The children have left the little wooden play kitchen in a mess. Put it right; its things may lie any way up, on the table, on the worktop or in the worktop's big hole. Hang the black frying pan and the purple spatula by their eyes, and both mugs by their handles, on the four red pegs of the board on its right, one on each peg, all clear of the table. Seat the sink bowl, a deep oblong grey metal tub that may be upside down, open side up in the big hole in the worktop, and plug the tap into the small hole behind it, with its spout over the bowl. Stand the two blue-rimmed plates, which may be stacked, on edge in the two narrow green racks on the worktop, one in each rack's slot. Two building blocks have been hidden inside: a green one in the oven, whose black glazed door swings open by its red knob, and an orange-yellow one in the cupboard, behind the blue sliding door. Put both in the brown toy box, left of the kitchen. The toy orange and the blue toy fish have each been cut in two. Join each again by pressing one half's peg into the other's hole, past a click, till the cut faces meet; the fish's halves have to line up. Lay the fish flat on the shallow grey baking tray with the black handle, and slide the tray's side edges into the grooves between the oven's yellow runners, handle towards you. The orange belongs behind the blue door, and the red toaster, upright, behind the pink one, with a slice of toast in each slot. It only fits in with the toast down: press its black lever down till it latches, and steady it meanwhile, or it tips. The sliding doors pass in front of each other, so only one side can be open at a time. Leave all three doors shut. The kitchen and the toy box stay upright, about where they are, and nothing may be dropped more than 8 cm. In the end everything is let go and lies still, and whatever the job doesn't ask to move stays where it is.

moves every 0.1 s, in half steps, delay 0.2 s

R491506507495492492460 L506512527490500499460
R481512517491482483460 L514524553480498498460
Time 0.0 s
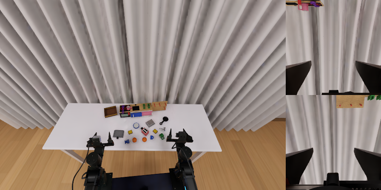C547 R561695352503504600400499503084 L432691343494503600400502494084

R477508516493480483460 L508512551486496499460
R475500516495478482473 L506498555492494499473
R474502518496476480485 L509508563486496497485
R477502516495480482495 L508508553488496497495
R475500516497478482500 L508510553486496497500
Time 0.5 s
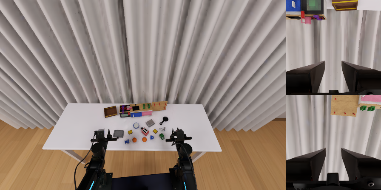C547 R559698354495511599400507494030 L435697352495518598400502495030

R472504520497474482500 L509518561482496499500
R477504516497476484500 L508516551484498499500
R474502518499476484500 L508518553484496499500
R472504520497472482500 L511522561480496498500
R475504516499476484500 L510524551480496498500
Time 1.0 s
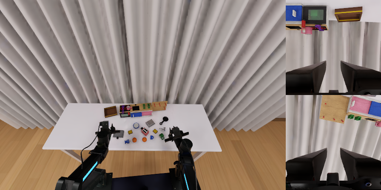C547 R554701358479520596405520475025 L438702366495534594400502494026

R473504516501474486500 L510526549480496498500
R470510520499472484500 L511530559476496498500
R474506518499476486500 L508526549480498500500
R474506518501474488500 L508528547480498500500
R470512520501470488500 L511532557476498498500
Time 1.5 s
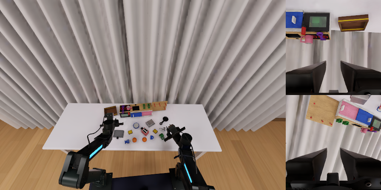C547 R548704363464526589414529457025 L442707380494549587400503492026

R475510516501474490500 L510528549480498498500
R473508516503472490500 L510532545478498498500
R470512520503468490500 L514534555474498498500
R473512516503472492500 L512528547478498498500
R473510516505470492500 L512532545478498500500
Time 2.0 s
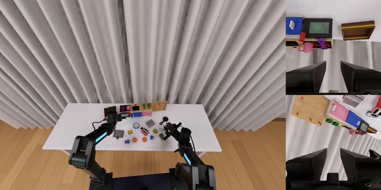C547 R543707367449531580427534441025 L444713392494562578400502490026

R468514520505466492500 L514536553474498500500
R471512514504472494500 L510532545478498498500
R471514512504472498500 L509534541476498498500
R469514514506470498500 L510534545476498498500
R471514514506472498500 L511534543478500500500
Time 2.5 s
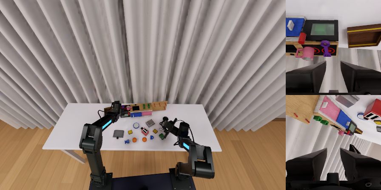C547 R537710372435533569443539428025 L448718405494574567401502489026

R478508504504480500500 L505528518484500501500
R482506503504484502500 L503524514486498501500
R482506505502484502500 L504522520488498499500
R482508505502484502500 L504522522488498499500
R484508501502486502500 L503522516488500501500
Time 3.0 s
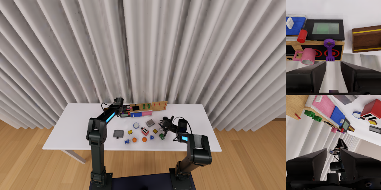C547 R533713375426531559454542421025 L450722413494582558401501489026

R484508499502488502500 L501520512490500501500
R486506501502488502500 L501520510490500501500
R486506501502488502500 L501520510490500499500
R488506499500490502500 L501520510492498499500
R488506497500490502500 L501520508492498499500
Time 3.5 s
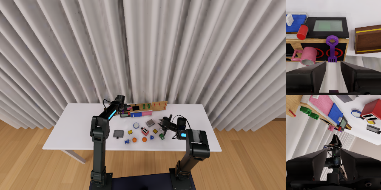C547 R531714377422530554460543419025 L451724418495585553401501489026

R490506495498492502500 L500516504494498502500
R491506493498494502500 L498514500
R493504493 L496512500
R493504493 L496512500
R494504494 L496512500
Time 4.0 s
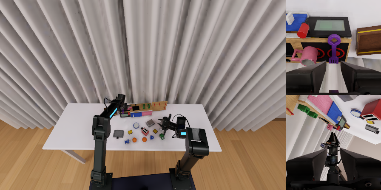C547 R530714378420529552463544418025 L452725419495586550401501488026

R494504494 L496510500
R496504496 L498506500
R496504496
hold
hold
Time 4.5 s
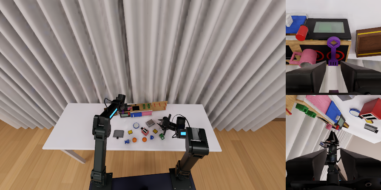C547 R530714377419529551464544418025 L452726419494587549401500488026

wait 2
L497510510500502500500
L497520518
L500530520
L498532520
L499522516
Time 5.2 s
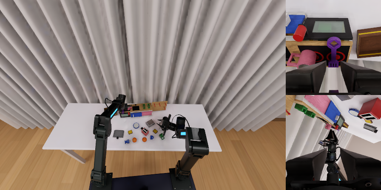C547 R529715377419529551464543417025 L452728421494587549401500488026

L501512510
L502504504502504498490
L502504502500504500490
L502504500500504500478
L504504498498504500483
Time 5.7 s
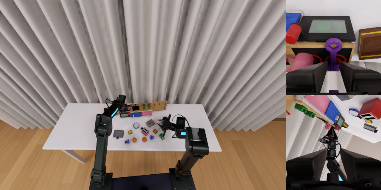C547 R529715377419529551464543417025 L451733424494586550401500488019

L504506496498502498491
L502504496498502498491
L502486496498502498491
L502470496
L500454496
L500442500
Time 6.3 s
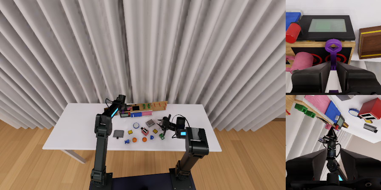C547 R529715377419529551464543417025 L451732424495587549401500489009

L500460502
L500482500
L500494500
L500494502
L500492502
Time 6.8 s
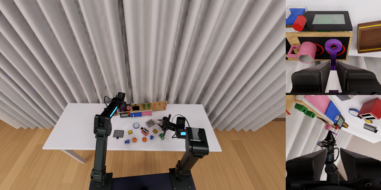C547 R529715377419529551464543417025 L451725423495587549401500489009

L500492502
L502494502
L502494502
L500494502
L498496502
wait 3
R476508502 L525494484
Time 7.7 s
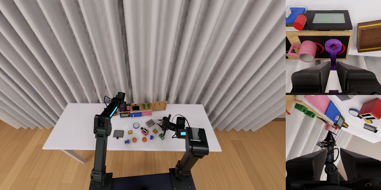C547 R529715377419529551464543417025 L451725423495587549401500489009

R450516504 L549488468
R437522507 L567484461
R461514511 L548488474
R487504511 L540496471
R503500508 L543500465
R504500506 L557498458
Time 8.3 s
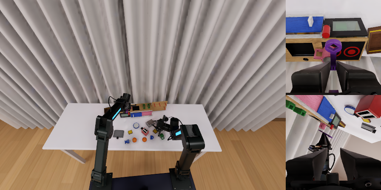C547 R519718377418529549466544417025 L462721417496587550400501491009

R504502504 L549498470
R504502504 L542500471495490492491
R504502504 L543502467487484483491
L549502462480480474491
L557506458476478468491
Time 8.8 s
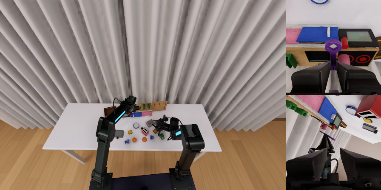C547 R519718377418529550465544417025 L474721409497588548401503488009

L551510460474476468491
L550512458474476468491
L549510460474476468491
L553510460475478466491
L551510462475478466491
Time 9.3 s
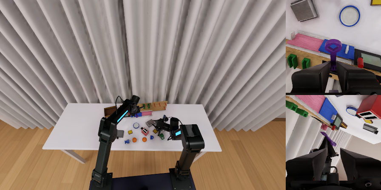C547 R519718377419529550464544417025 L486720401512593534407523471009

L549510464474476468491
L547512464472476468491
L547514464472478468491
L543514465474478468491
L543512469474478468491
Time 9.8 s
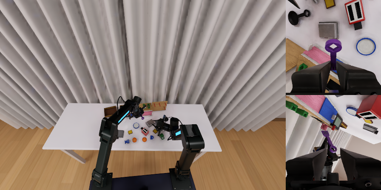C547 R519718377419529550464544417025 L498721394533592521422539451009

L540506473476478468491
L536504479478480470491
L525502486484484479491
L519504487485486481491
L517506487485486483491
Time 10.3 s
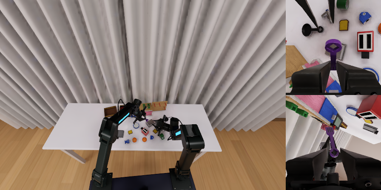C547 R519718377419529551464544417025 L506723388550586512439544434009

L517506487485488483491
L513504491489490485491
L511504491487488483491
L513504491485486481491
L513504491484486479491
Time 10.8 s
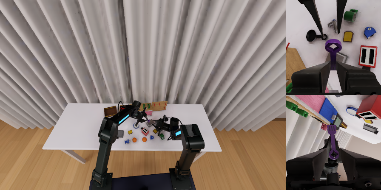C547 R519718378419529551464544417025 L510724385561579509453545424009

L508502495489490487491
L504500498494494494491
hold
L498504496
L498504496
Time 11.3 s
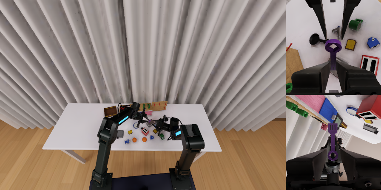C547 R519718378419529551464544417025 L512724384568573508463544418009

L498502496
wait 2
R489500507498504500500
R481500513498506498500
R479498512
R485500511
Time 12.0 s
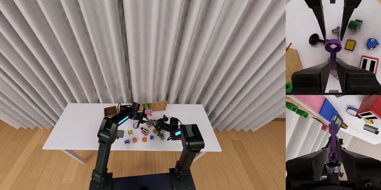C547 R519718378419529551463543418025 L512724384568573508464543417009

R485504511
R485504509
R485502509
R487500507
R489500507
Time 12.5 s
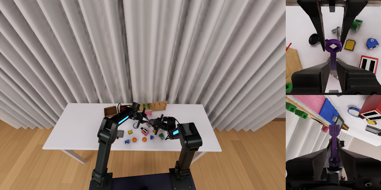C547 R515719380420530552462543418025 L512724384568573508464543417009

R490502505
R492500503500500500491
R496498502500500500491
R498498502500500500478
R498500500500500500482
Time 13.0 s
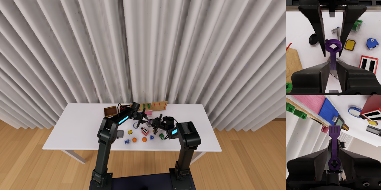C547 R513720382421530553462543418020 L512724384568573508464543417009

R500498502500500500491
R500498502500500500491
R500498502500500500491
hold
hold
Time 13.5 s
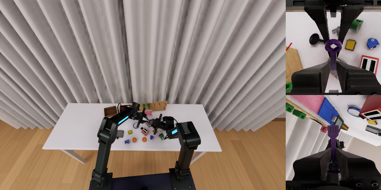C547 R513720381420531552463542417009 L512724384568573508464543417009

hold
L500502500500502500514
L500502500500502500513
L502502500500502500510
hold
L490488501
L478476500
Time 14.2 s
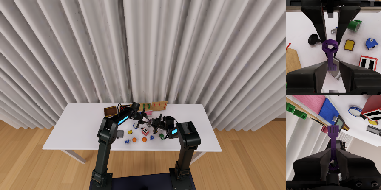C547 R513720382421531552462543418009 L512724384568573507463542417020

L470468498
L468466497
R505504512492512499491 L457476491511504509500
R512506527484526501491 L445482484523508518500
R515508535478534502491 L431488480530508524500
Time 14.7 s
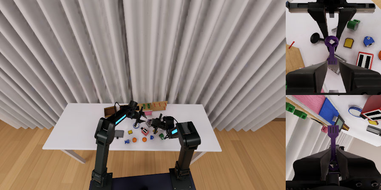C547 R513720382421531553462542418009 L507719383568573508463543418020

R517510537476534502491 L423492482530508526500
R512508525482524501491 L448496492521506518500
R510510521484522501491 L448498492521506516500
R510510523482524503492 L437500483523508518500
R510508523484522501492 L443496487523506518500
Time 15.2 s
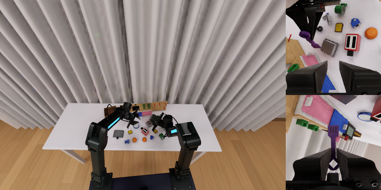C547 R516721389432538563445532423009 L493716379558580517452550428020

R512508523484522501492 L439496489525506518500
R512508525484524501492 L433500485525508518500
R512506525484524501492 L435500485523508518500
R512508523484524501492 L433500487523506518500
R512510523482524501491 L429500482525508518500
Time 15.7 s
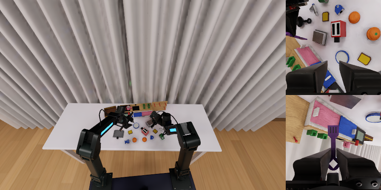C547 R519722395445546570431521431009 L479716373549583527441554440020

R510510523484524501492 L429500482525506518500
R512512523484524501491 L429500484525508518500
R512512523482524501492 L429500482523508518500
R512510523482524501492 L429500482523508518500
R512510523484524501492 L429500482522508520500
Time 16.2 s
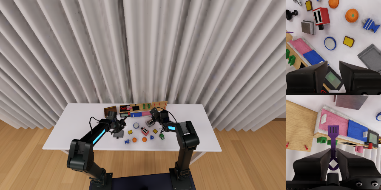C547 R522723400457554573419513443009 L463717367540584537432555451020

R514512523482526501492 L427500482524508520500
R512510521484524501492 L427500482525508518500
R512510521484524501491 L427500480525508518500
R512512521482524501491 L429498480525510518500
R514512521482524501491 L433498481523510518500
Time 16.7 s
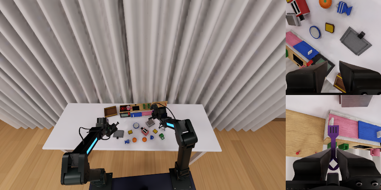C547 R524724406470562572410506457009 L445719361531582549423551463020

R514512521482524499491 L433496483523510518500
R512512521484524499491 L433496481523510518500
R511510519484522499491 L439496483523510516500
R509510511488516499491 L461494491517510511500
R507508509490514499491 L468492495515508511500
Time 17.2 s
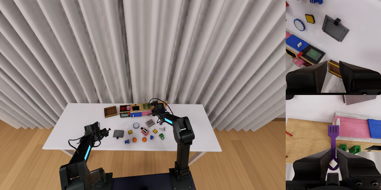C547 R527726411481570568404501472009 L430720355524578558416547473020

R507508509492512499491 L470492496515506511500
R507506511492512499491 L470494494515506509500
R505506508494510498491 L476492496513506507500
R506506506494508498491 L482492499511506507500
R504506504496508498491 L484492499509504507500
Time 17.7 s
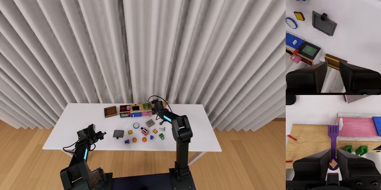C547 R528727414488576564401498483009 L421720352521573565411542481020

R504504506496506498491 L484492499510504505500
R504504506496506498491 L486492499508504505500
R506504506496506498491 L486494499508504505500
R506506504496506498491 L490494499508502505500
R504504502 L496494502506502502500
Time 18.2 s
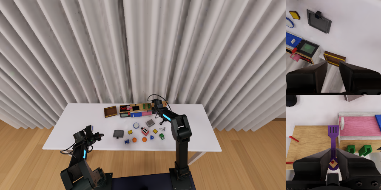C547 R529727415491578562401498488009 L417720351519571568409539485020

R504504502 L500492504
R502502502 L500492506
L500492506
R502502502 L498492506
L498494504
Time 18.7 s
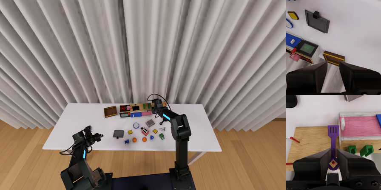C547 R529727415492578562401497490009 L416720350519571568409539486020

L498496502
L500496502
hold
hold
hold
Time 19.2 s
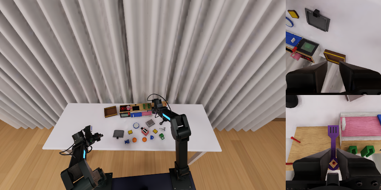C547 R529727416493578562400498490009 L416719350519570569409539486020

hold
R499502508
R499504518
R498506522
R500506520
R503504512
R503504510
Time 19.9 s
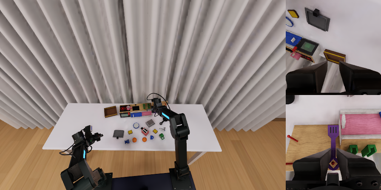C547 R528728418493578562400498490009 L416719351519569569409538487020

R501504514
R501504514
R501508512
R501510512
R501510510
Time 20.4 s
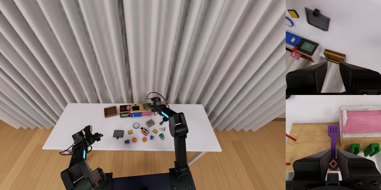C547 R528729422493578562400498491009 L416719351519569569409538487020

R502506506
hold
hold
hold
hold
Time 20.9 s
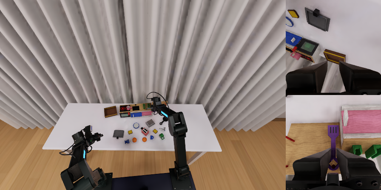C547 R528730423493579562400499491009 L416719351519569569409539486020

hold
hold
hold
R502500500500500500514 L525510514492492499540
R500500500500500500514 L548520528484482497540
R500500500500500500512 L532518521488482497538
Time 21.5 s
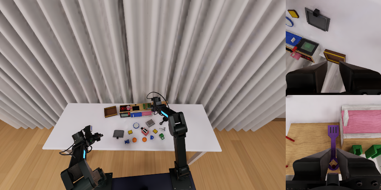C547 R528730423493579561400498490010 L417719351519570569409539486027

L528520520486478497519
L542524527480476496508
L530516522486482499500
R501488490 L528516524486478499500
R502476480 L540522531482474499500
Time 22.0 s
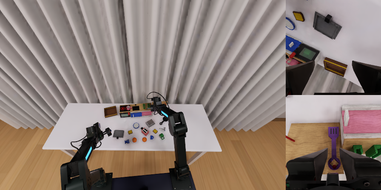C547 R528730424493579561400498491023 L428724357514578561412539472071

R501478484 L530516522488480499500
R501474482 L528516520486478499500
R502476474 L540522527482476499500
R500478480 L532518521486482499500
R494482477493494511500 L529520518486478499500
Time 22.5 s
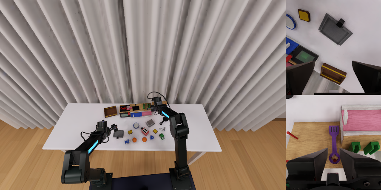C547 R529726420493578562400498490022 L438727363508584553418536456071

R491486465484490525500 L540524525482474501500
R492488469486492521500 L533520519486482501500
R490492469486492523500 L529520516484480501500
R485498463484488529500 L536524525480476500500
R486498469486490523500 L531520517484482501500
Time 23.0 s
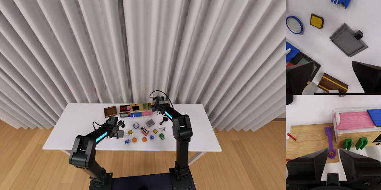C547 R528722415481581556402487486022 L449732369505590543426532441071

R484498469486490525500 L529522514484480501500
R477500462484488529500 L538524523480476500500
R482500470488492523500 L531520515486482501500
R482502469488492525500 L529522510484482503500
R475504462483488531500 L536526521480478502500
